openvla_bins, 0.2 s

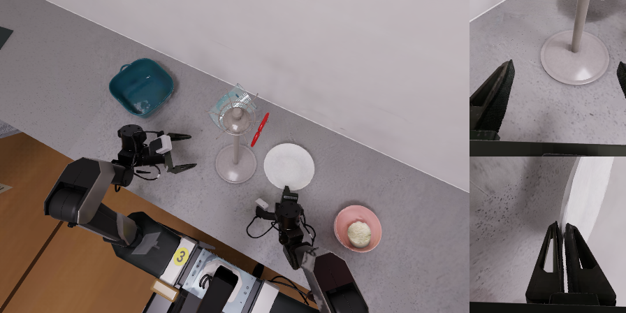R 170 111 914, 10 -62 78, 6 -78 -62, 4. L -145 -17 876, 91 -12 39, 24 93 -28, 88. Camera 990, 0 -30 -95

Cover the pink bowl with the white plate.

147 136 107 130 123 116 0 128 128 128 128 128 128 255
